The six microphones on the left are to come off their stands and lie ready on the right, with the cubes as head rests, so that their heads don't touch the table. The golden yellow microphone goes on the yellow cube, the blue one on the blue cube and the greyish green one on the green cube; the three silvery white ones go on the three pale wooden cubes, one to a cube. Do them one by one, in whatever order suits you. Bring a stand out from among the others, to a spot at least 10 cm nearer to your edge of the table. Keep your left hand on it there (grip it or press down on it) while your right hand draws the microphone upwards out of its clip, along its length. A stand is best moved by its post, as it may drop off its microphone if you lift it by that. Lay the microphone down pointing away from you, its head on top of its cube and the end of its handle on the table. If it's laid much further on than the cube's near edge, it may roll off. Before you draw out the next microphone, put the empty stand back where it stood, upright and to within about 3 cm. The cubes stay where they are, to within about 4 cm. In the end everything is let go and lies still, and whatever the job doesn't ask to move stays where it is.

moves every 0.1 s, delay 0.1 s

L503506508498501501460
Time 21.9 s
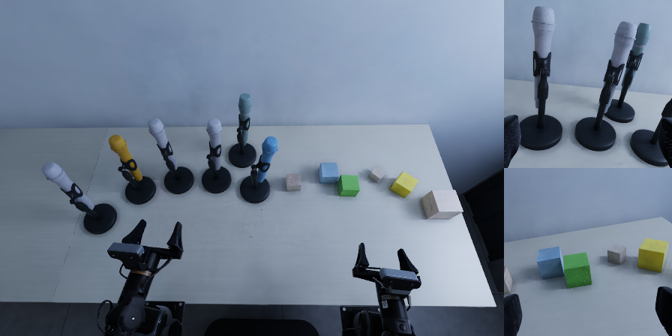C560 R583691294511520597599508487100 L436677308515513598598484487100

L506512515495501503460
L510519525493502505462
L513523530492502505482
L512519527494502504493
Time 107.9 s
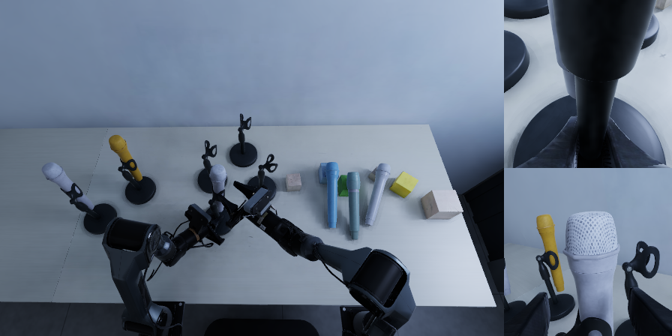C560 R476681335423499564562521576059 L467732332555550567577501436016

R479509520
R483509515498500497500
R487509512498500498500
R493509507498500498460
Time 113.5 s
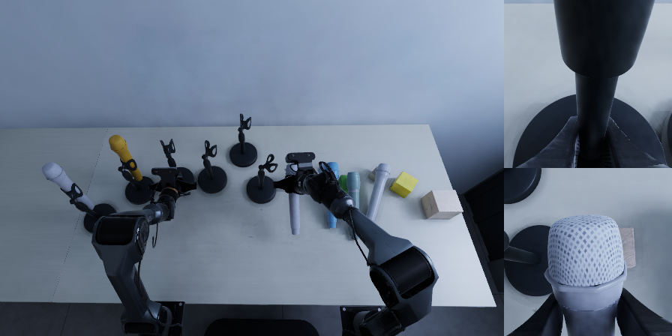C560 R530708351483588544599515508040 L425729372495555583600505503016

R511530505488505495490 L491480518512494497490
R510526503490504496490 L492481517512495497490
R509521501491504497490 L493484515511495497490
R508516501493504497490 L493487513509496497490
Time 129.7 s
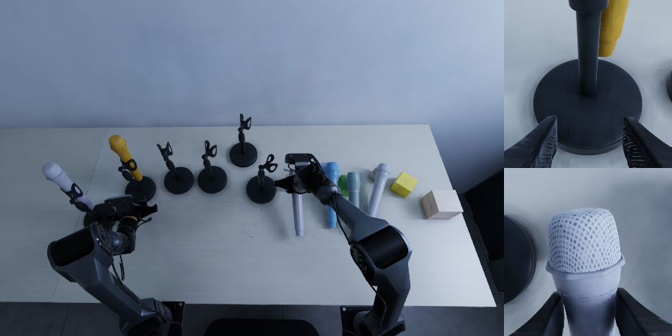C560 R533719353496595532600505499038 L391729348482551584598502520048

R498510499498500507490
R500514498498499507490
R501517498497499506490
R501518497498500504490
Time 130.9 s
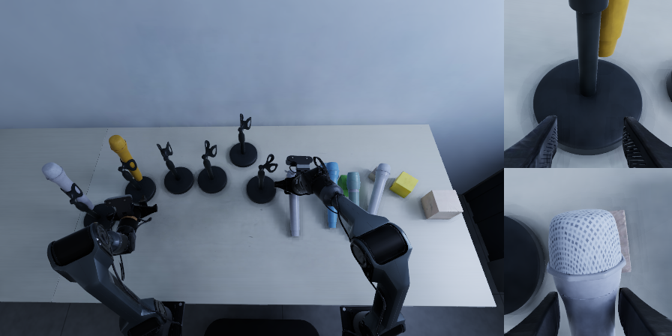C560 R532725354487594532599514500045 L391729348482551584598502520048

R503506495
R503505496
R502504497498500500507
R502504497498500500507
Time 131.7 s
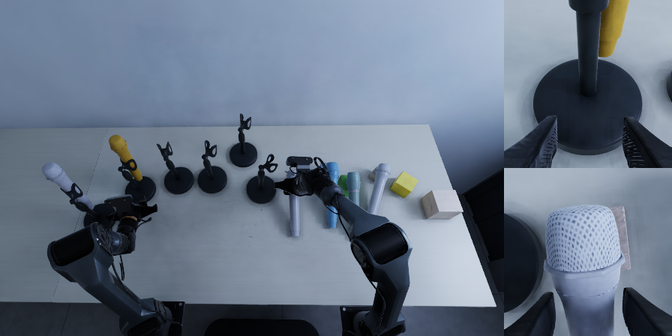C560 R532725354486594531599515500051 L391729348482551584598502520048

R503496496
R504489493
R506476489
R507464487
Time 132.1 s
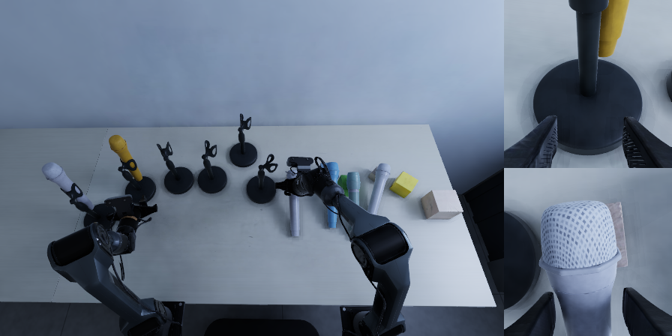C560 R533724352487595530599514499051 L391729348482551584598502520048

R508456485
R508454484
R507458486
R506463490
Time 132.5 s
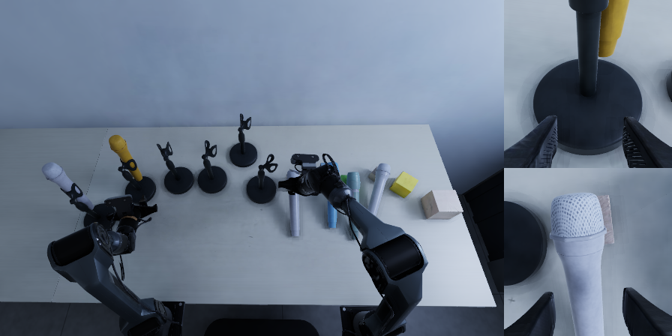C560 R535711347487595529599514499051 L391729348482551584598502520048

R503474495
R502484498
R500490500
R500492501
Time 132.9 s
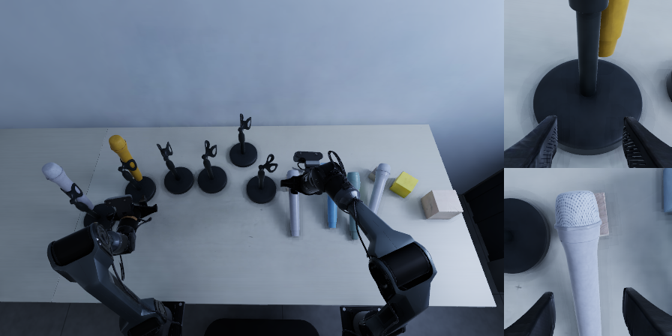C560 R536707346487595528599514499051 L391729348482551584598502520048

R500492501
R500492501
R500492501
R500492501
R500492501
R500493501
R500495501
R500497500
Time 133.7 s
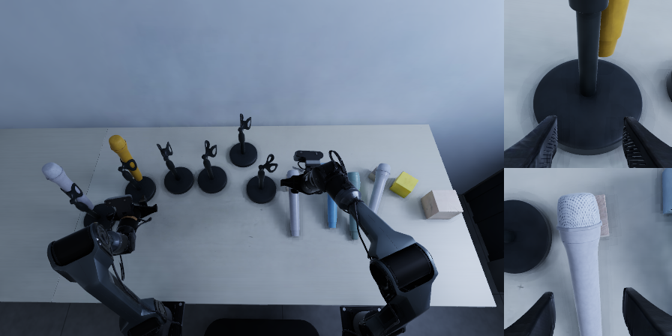C560 R535705346486595529599514500051 L391729348482551584598502520048

hold
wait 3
L498502507
L496505514
L493508522
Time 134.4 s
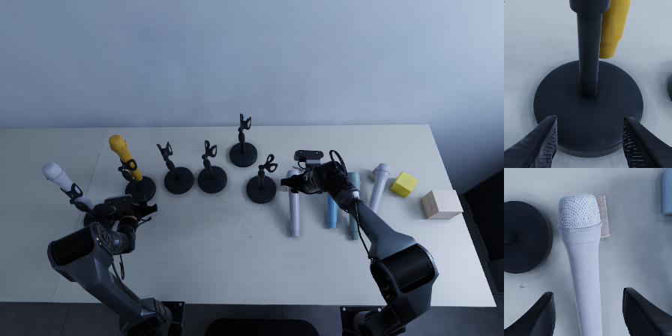C560 R535705346486595530599514500051 L390729350482550585598502520048

L493510526499500499500
L494510528
L494509528
L496507523
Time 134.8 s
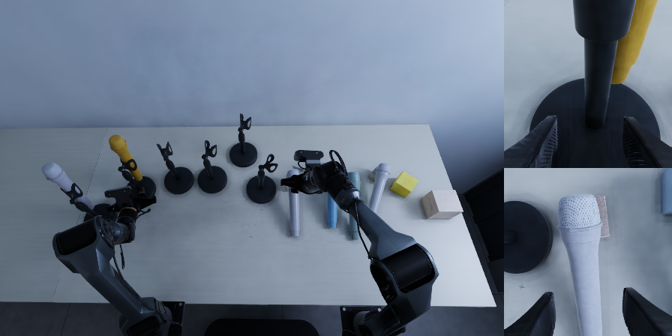C560 R535705346486595530599514500051 L387731359482549585598502520048

L497505518
L500504510498500498460
L501503504498500499460
L503503500498500499466
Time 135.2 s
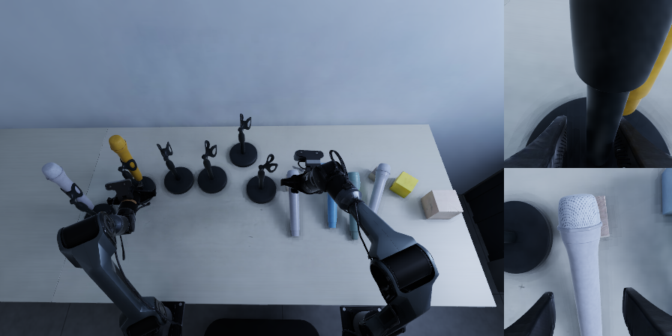C560 R535705346486595530599514500051 L386732364482550585598501520016

L502504499498500500486
L502504499498500500485
L502504499498500500485
L500490503501500501490
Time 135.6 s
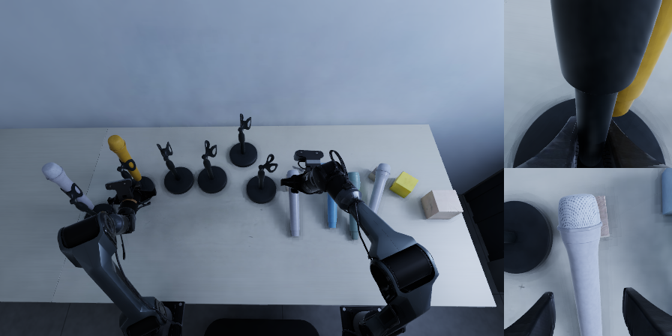C560 R535705346486595530599514500051 L386732364482550585598500521016

L498477507504500502490
L499464509506501503490
L499450511509501504490
L500450512510501504490
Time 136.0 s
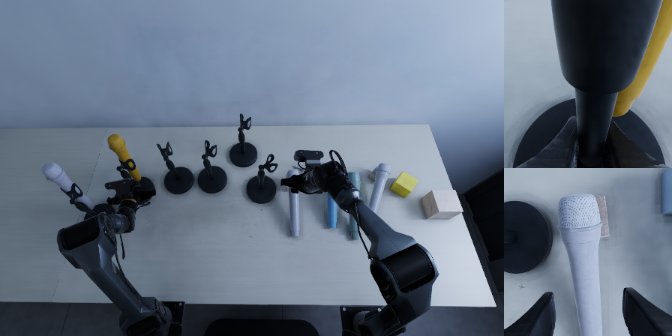C560 R535705346486595530599514500051 L386730363481552583598501522016

R496499499502499501511 L513449507511503504490
R493498498505498502511 L527453500510505504490
R492498498506497502506 L533459495508506503490
R486498496509495504500 L536465492508506502490
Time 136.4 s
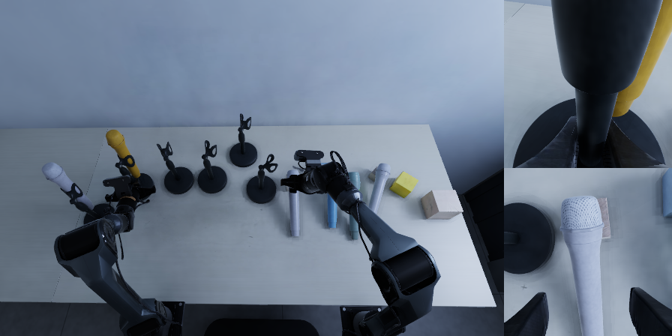C560 R535704346485593533599516501061 L392722362483549585598501519016

R481498494511494505500 L537469491508506502490
R483498495510495505500 L529472494508504502490
R480497495512493506500 L531472495509505503490
R477495494514492507500 L534472494510505503490
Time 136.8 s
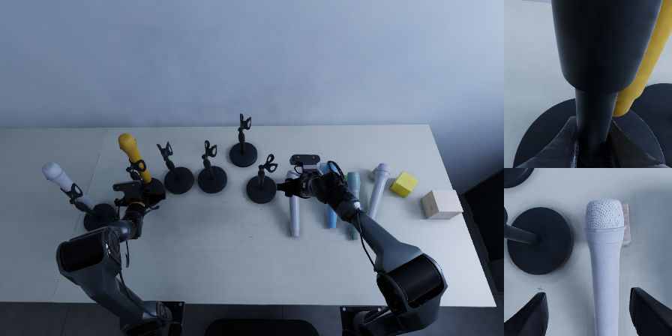C560 R530702344479588542598520508061 L402721356488551585599500514016

R479496494513493506500 L530472497510505503490
R477495493514492506500 L533474497510506502490
R477494492515492507500 L535475497510506502490
R480495493513493506500 L532476499510505502490
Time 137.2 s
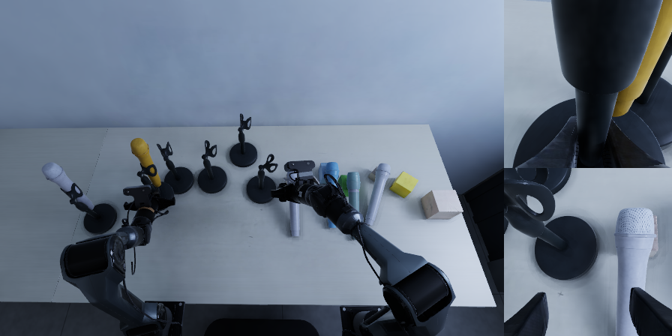C560 R523700342469580552595525518061 L413721352493551586600500509016

R478494493515492507500 L534477499510506502490
R476493492516491507500 L537478499509506501490
R480494493514492506500 L531477501510505501490
R479493493514493506500 L533478500509505501490
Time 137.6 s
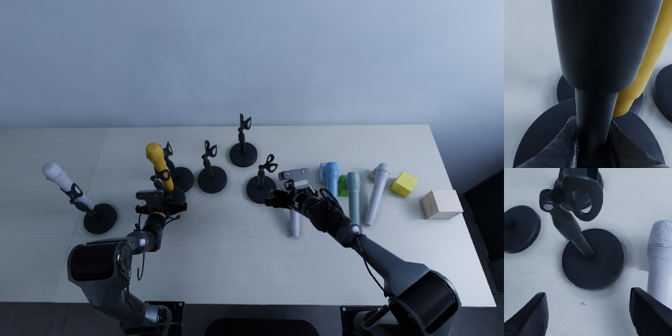C560 R516698340459569560591528530061 L424721348498551586600500502016

R479492492515492507500 L536479499510506501490
R480493491514493507500 L534479499510505500490
R481493491513493507500 L536480498510506500490
R481493491513493506500 L538480497509506500490
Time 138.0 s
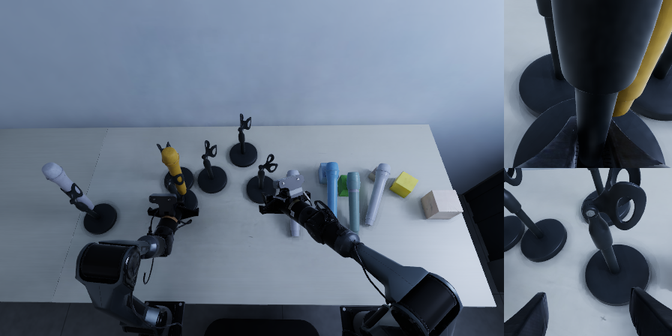C560 R510696338451557566587529540061 L435722345503551586600500497016

R481493491514493506500 L542480496509507500490
R486495493511495505500 L531480499509505500490
R487495493511495505500 L530480498509505499490
R485497492511495505500 L534481497509505499490
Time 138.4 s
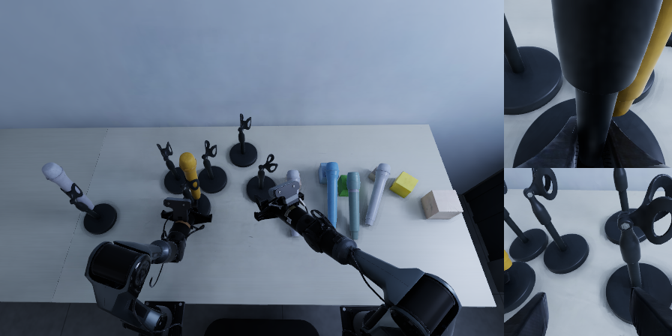C560 R504693335443545569582528549061 L446722341509551586599500490016

R483497490512493505500 L540483494509506498490
R486500492509495504500 L532483497509505499490
R485500491510494504500 L531487497508505499490
R482499489513493505500 L534493495507505499490
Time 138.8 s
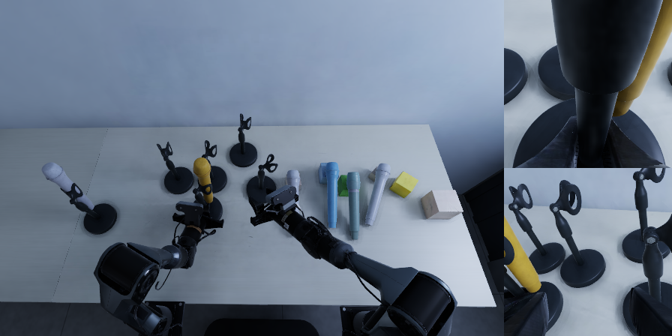C560 R500691333437534570578527556061 L457722338514549586599499484016

R483499488513493505500 L532494496506505498490
R480497486516492506500 L526500498506504498490
R478496484517491506500 L519503501506502497490
R482497487514492505500 L513499505507500496490
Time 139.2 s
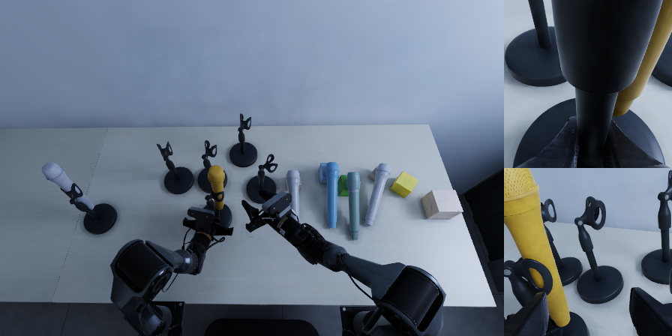C560 R493689330430518570572523566061 L465728333518552584598501479016

R485498487512493504500 L508497505506500496490
R487499488511494504500 L505495506505500497490
R488501488510494503500 L504496505505500498490
R491502490508496502500 L505493506505501498490
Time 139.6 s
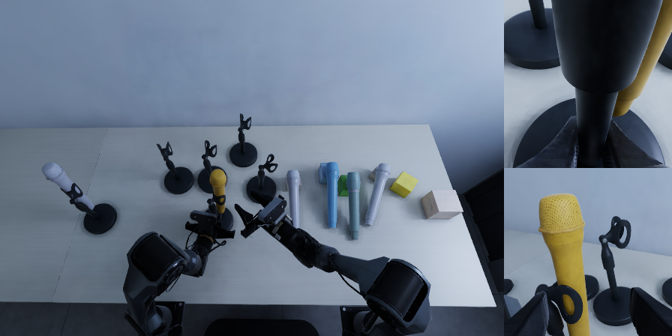C560 R489686328426506567566519572061 L465732333517553583598500480016

R493503492506497501500 L505495505504501498490
R495504493504497500500 L504498503503501499490
R496505494504498500500 L503500502
R496505494504498500500 L503503500501501500490
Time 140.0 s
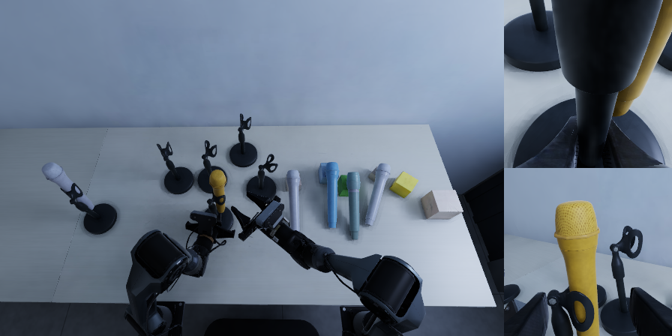C560 R487686327424501565564516575061 L465732333517551585598500481016

R495505493504497500500 L503505499
R496505494503498500500 L502505498
R498505495 L503505498
R498505496 L502505498
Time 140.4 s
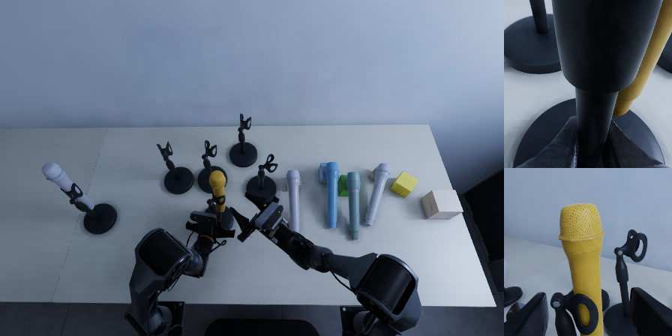C560 R486685326423499564563515576061 L465732334517549585598500481016

R499506497 L502505497
R499506497 L502505497
R499506497 L502505497
R499505497 L502505497
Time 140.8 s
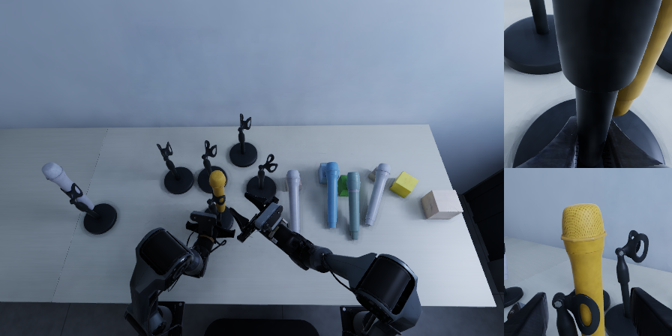C560 R486685326423498564563515576061 L465732334517549586598500481016

R499505497 L502505497
R499506497 L502505497
R499505497 L502505497
R499505497 L502505497
R499505497 L502505497
R499505497 L502505497
R499505497 L502505497
R499505497 L502505497
R500504497 L502505497
R500503498 L502505497
L502505497
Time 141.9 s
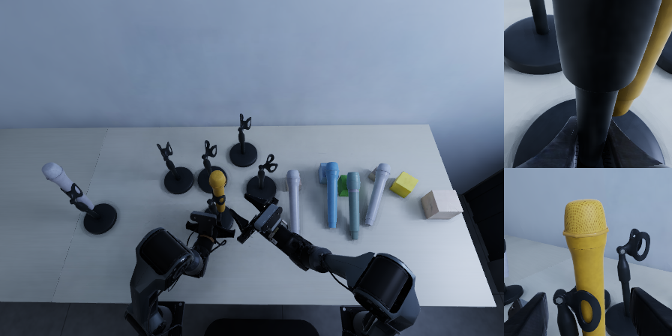C560 R486686325423499564563514577061 L465732334517549586598500481016

L502505497
L502505497497502500490
R494500504 L502505497497501500490
R488500509 L503505497
R480498516 L504505497497502500490
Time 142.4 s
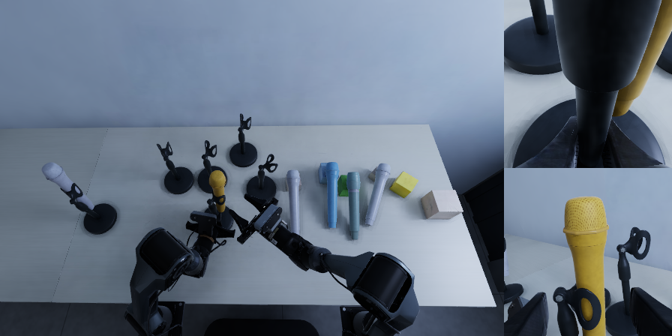C560 R485687326423499563563514577061 L465732334517549586598500481016

R475496521 L503505497497502500490
R473497523 L502505497
R472498524 L503505497497502500490
R474499523 L503505496497502500490
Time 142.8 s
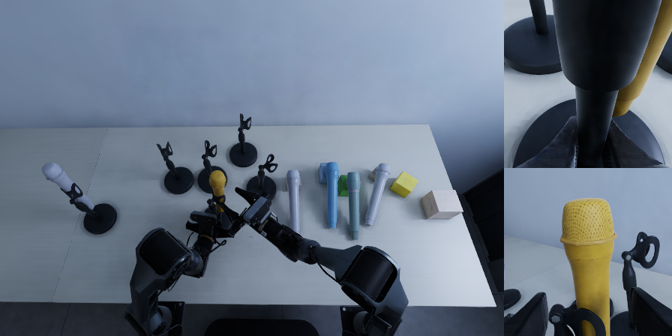C560 R476687332422498563562513577061 L465732334517549586598500481016

R475498522500500499500 L503505496497502500490
R480498518 L503505496497502500490
R485498515 L503505496498502500490
R492498510499500500460 L503505496497502500490
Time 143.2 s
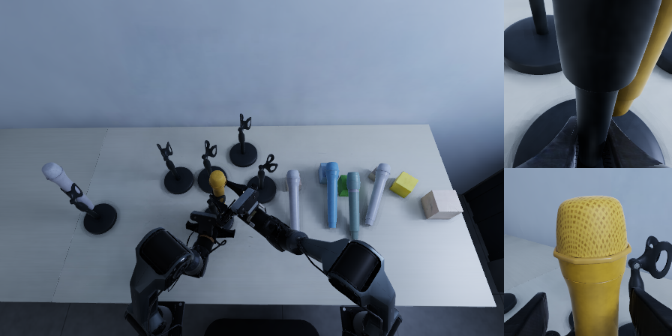C560 R469687338422499562562512578061 L465732334517549586598500481016

R496498507499500500460 L503505496497502500490
R499497505499501500460 L503505496497502500490
R498497503500500500464 L503505496497502500490
R498496503500500500465 L503505496497502500490
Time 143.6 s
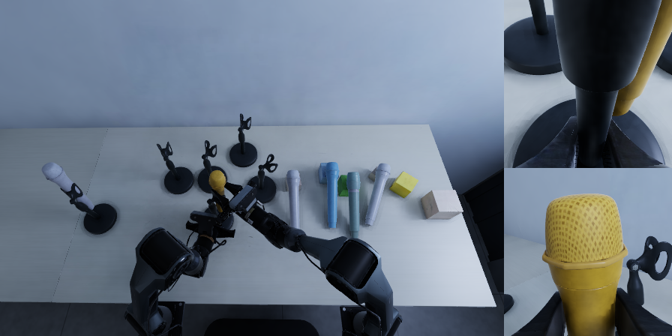C560 R469688339422499563562513577036 L465732334517549586598500481016

R498496503500500500465 L503505496497502500490
R499490503 L503505496497502500490
R499483504 L503505496
R500473504 L503505496
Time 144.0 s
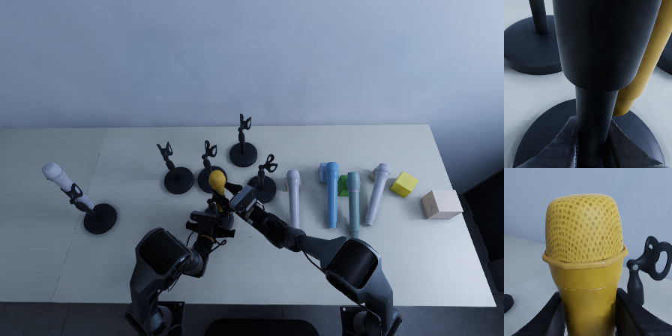C560 R469688339422500563562513577036 L465732334517549586598500481016

R500462504 L502505497
R502449504 L501505497
R503435505502500504490 L501505497
R503430505504500507490 L500505496
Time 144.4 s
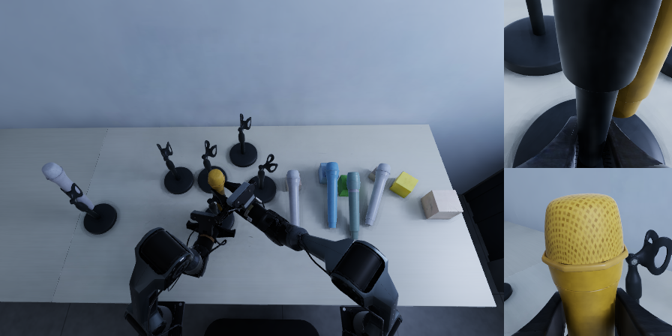C560 R469687340422511562563512577036 L466731334519549585598497480016

R503418506506501510490 L498506496498500503490
R502419505508501513490 L496506496498500504490
R502422505509501515490 L495507495498500504490
R502424505510501517490 L494507495498500505490
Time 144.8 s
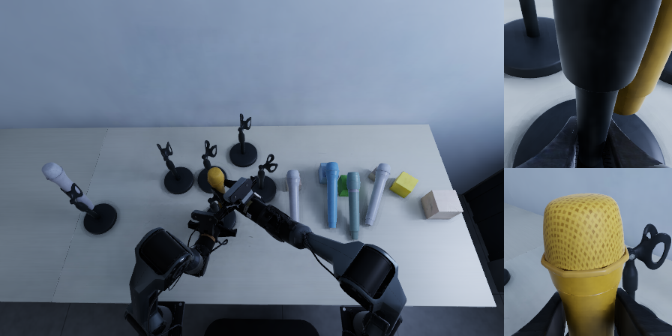C560 R469684340423518561563510577036 L467731334520548585598496480016

R503414506510501517490 L494507495498500505490
R504429505506500512490 L495507495498500505490
R504433505503500509490 L496506495498500504490
R505432505503501507490 L496506495498500504490
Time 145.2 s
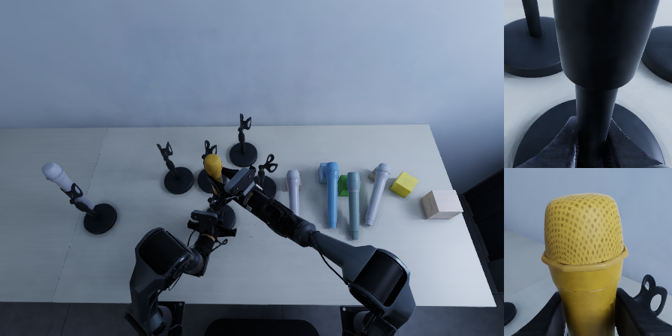C560 R469666342422505562562511577036 L467731334519548585598497480016

R505441503503501506490 L496506495498500503490
R519454504499504504490 L496506495498500503490
R533467506496507502490 L496506495498500503490
R543482509492510499490 L498497498500499501490
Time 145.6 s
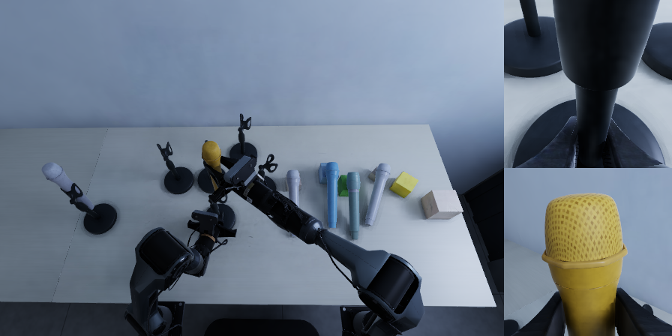C560 R473654343423504564564512576036 L467732334519549585598499479016

R548495510490511498490 L499488501502499499490
R547504510489511498490 L501481503504499498490
R547508509489511498490 L494472506505498499490
R546508509489511499490 L487464510507498500490
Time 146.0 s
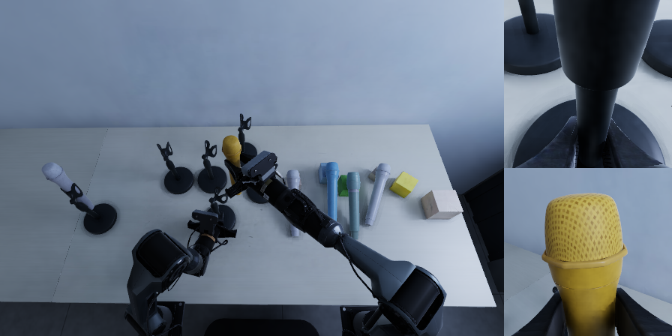C560 R487656345432515571573517566036 L467731333520552583598498478016

R546508508490511499490 L483457513509497501490
R534502506493508500490 L485462512509497501490
R534503505493508499490 L477469514508496500490
R537504505493509499490 L467474516508494500490
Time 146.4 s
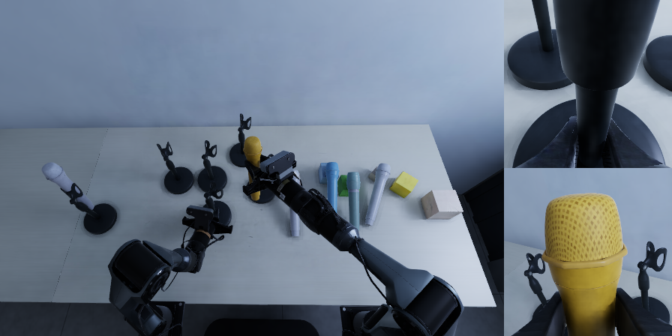C560 R498661346439524575579520558036 L462724335517551584598499481016

R543508506491511499490 L458475519508493500490
R533504505493509500490 L470476516509495500490
R533504505493509500490 L470477516509495500490
R536505505493509499490 L466477517509494500490
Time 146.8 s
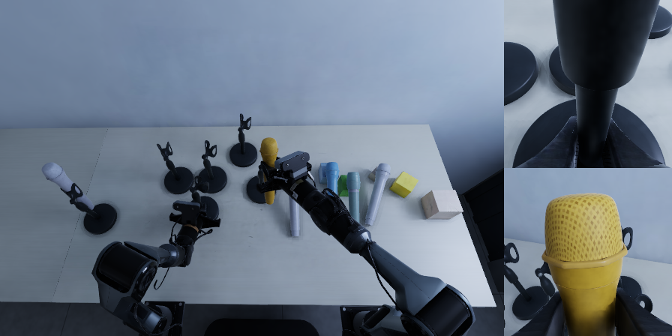C560 R509666348447533578585523548036 L451723339511551585599500487016

R543508505492510498490 L459477519509493500490
R533505504494508499490 L469477516509494499490
R533505503494508499490 L471476517509495500490
R536507503493509499490 L469475519510495500490
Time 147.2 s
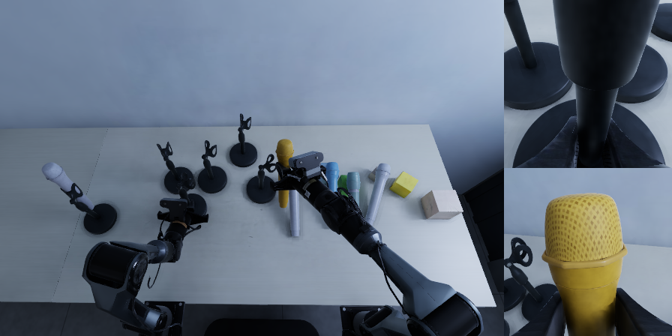C560 R520670349455541579589523539036 L440723342505552585600501493016

R542509504492510499490 L463473522510494500490
R532505503494508500490 L471473520511495500490
R532506503493507500490 L474474519511495500490
R535507503493508499490 L473474519511495501490
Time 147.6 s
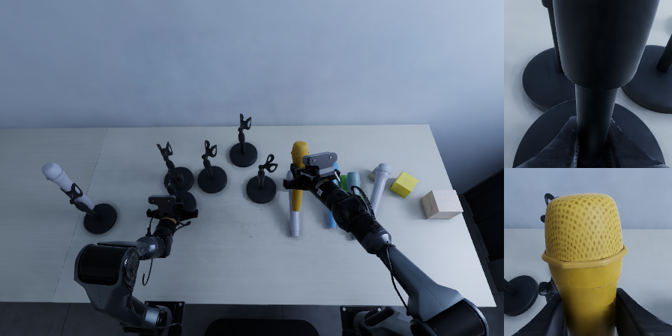C560 R531675349463549579593523529036 L430722345501552585600501499016

R542510503492509498490 L469474520510495501490
R531506501494507499490 L475476518510496501490
R531506501494507499490 L475478517509496501490
R534507502493508499490 L473478518509496501490
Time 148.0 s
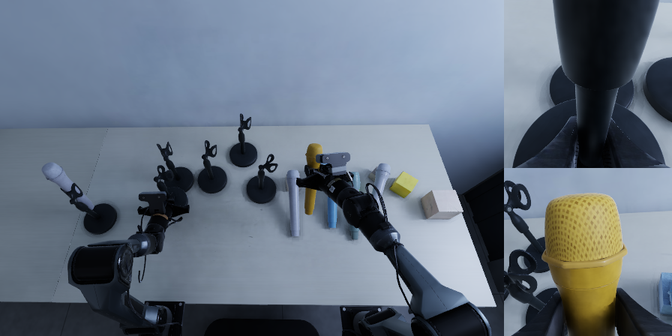C560 R542680350471557577596522519036 L423721348497551586600501503016

R541510503492509499490 L467478520509495501490
R531506501494507500490 L474478518509496501490
R530507501494507500490 L475478518509496501490
R534510502493508499490 L473479520509496502490
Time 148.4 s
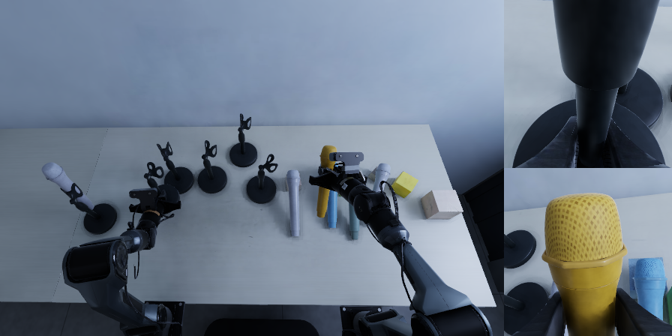C560 R553684350479563575597522510036 L415720350493551586600501507016

R540514502491509499490 L468479522509496502490
R530511502493506499490 L474478519510496502490
R530510502494506499490 L474478520510496501490
R533509503494507499490 L473479521509496502490
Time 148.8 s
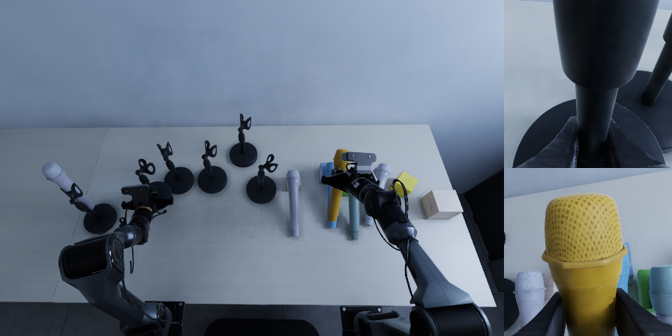C560 R564689350486570570598519501036 L407721354490551585599501511016

R539511504492508499490 L468478524509496502490
R529507504494506500490 L475478520509497502490
R529507504494506500490 L474478520510497502490
R533507504494507500490 L472480522510497502490
